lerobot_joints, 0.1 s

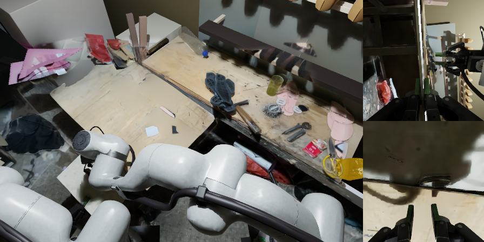R joints 66 53 -3 -72 -9 124 -77, 359 353 48, 16 -9 -98, 52 85 0, 27. L joints 63 64 24 -127 -69 70 107, 195 501 -22, 85 -53 4, -3 3 100, 4. Camera -1 52 1046, 48 1 -88, -3 -100 -2
{"right_j1.pos": 65.9, "right_j2.pos": 52.9, "right_j3.pos": -2.9, "right_j4.pos": -72.4, "right_j5.pos": -9.3, "right_j6.pos": 124.0, "right_j7.pos": -76.8, "right_grip.pos": 32, "left_j1.pos": 63.2, "left_j2.pos": 64.0, "left_j3.pos": 24.3, "left_j4.pos": -127.0, "left_j5.pos": -69.1, "left_j6.pos": 69.5, "left_j7.pos": 106.8, "left_grip.pos": 5}

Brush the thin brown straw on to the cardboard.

{"right_j1.pos": 65.7, "right_j2.pos": 47.0, "right_j3.pos": -5.3, "right_j4.pos": -82.8, "right_j5.pos": -9.0, "right_j6.pos": 126.8, "right_j7.pos": -70.9, "right_grip.pos": 33, "left_j1.pos": 61.6, "left_j2.pos": 62.8, "left_j3.pos": 23.8, "left_j4.pos": -129.0, "left_j5.pos": -69.2, "left_j6.pos": 70.5, "left_j7.pos": 107.6, "left_grip.pos": 0}
